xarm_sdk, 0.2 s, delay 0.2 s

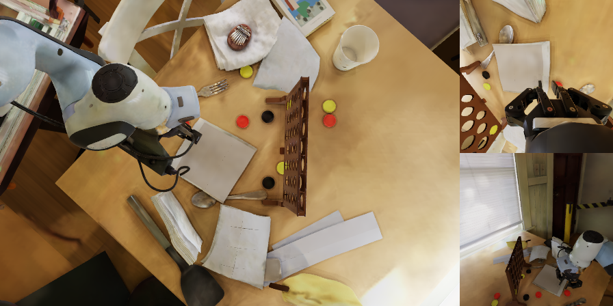R 495 115 35, 27 -3 -96, -96 11 -27, 30. Camera 626 81 921, -2 4 -100, 91 42 0
arm.set_servo_cartesian([495.4, 115.4, 34.8, -164.4, -0.1, -96.5])
arm.set_gripper_position(295)

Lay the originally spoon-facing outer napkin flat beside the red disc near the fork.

arm.set_servo_cartesian([492.5, 114.7, 45.7, -164.4, -0.1, -96.5])
arm.set_gripper_position(289)
